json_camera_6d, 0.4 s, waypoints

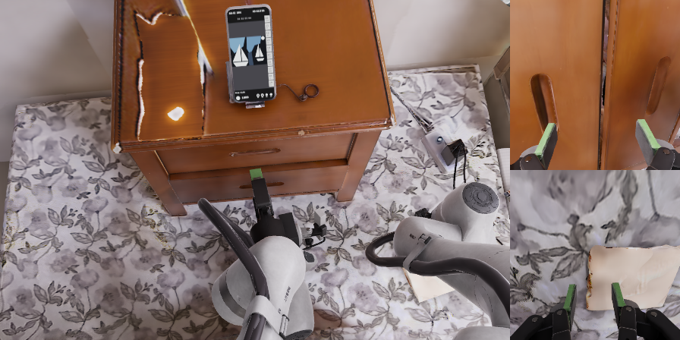R 417 185 1300, -1 39 92, 42 84 -35, 40. L 5 29 1104, -18 -75 64, 11 63 77, 85. Camera 1348, -4 -34 -94
{"right": {"position": [0.417, 0.185, 1.300], "rotation": [0.905, -0.386, 0.178, 0.425, 0.836, -0.348], "gripper": 0.040}, "left": {"position": [0.005, 0.029, 1.104], "rotation": [0.978, -0.207, 0.027, 0.112, 0.630, 0.769], "gripper": 0.085}}

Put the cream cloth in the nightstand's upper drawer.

{"right": {"position": [0.406, 0.213, 1.278], "rotation": [0.535, -0.785, 0.313, 0.845, 0.489, -0.218], "gripper": 0.040}, "left": {"position": [0.005, 0.029, 1.104], "rotation": [0.978, -0.206, 0.026, 0.112, 0.631, 0.768], "gripper": 0.086}}
